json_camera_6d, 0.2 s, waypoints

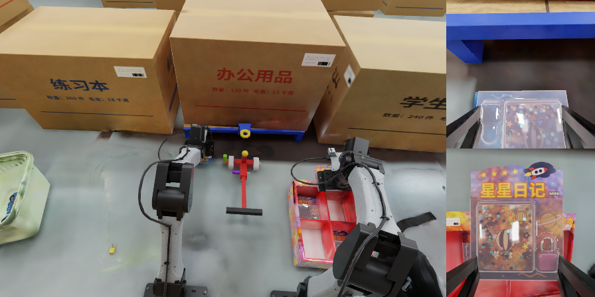R 391 129 794, 16 34 93, 99 -3 -16, 80. L -102 -10 1042, 1 -11 99, 100 3 -1, 80. Camera 863, 1 -62 -79
{"right": {"position": [0.391, 0.129, 0.794], "rotation": [0.024, -0.939, 0.342, 0.986, -0.033, -0.161], "gripper": 0.080}, "left": {"position": [-0.102, -0.010, 1.042], "rotation": [0.032, -0.993, -0.112, 0.999, 0.033, -0.008], "gripper": 0.080}}

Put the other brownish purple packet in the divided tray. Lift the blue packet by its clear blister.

{"right": {"position": [0.410, 0.156, 0.770], "rotation": [-0.020, -0.939, 0.343, 0.984, -0.078, -0.158], "gripper": 0.039}, "left": {"position": [-0.102, -0.007, 1.045], "rotation": [0.033, -0.993, -0.109, 0.999, 0.034, -0.007], "gripper": 0.040}}
